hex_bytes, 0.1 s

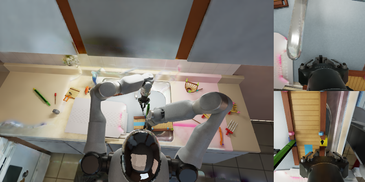R 66 1186 381, -25 97 -1, 3 -1 -100, 19. L 57 1179 556, -6 97 -24, 99 8 8, 12. Camera 1228, 1 85 52, 100 -1 0

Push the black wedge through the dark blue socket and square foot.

800800800800800800FFF82983981F7E9816827FFF
